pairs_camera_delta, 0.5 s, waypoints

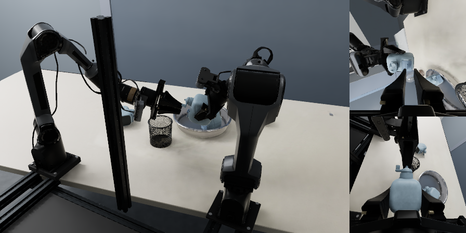R 81 -19 937, -58 49 66, 26 -65 71, 58. L 8 -27 957, 94 35 -3, -22 67 71, 19. Camera 649, 0 -86 -50

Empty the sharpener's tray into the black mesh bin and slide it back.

R: position x=+0 y=+0 z=+0 grip=-40 | L: position x=+17 y=+3 z=-6 rotation rx=+0.1 ry=+1.4 rz=-1.6 grip=-1
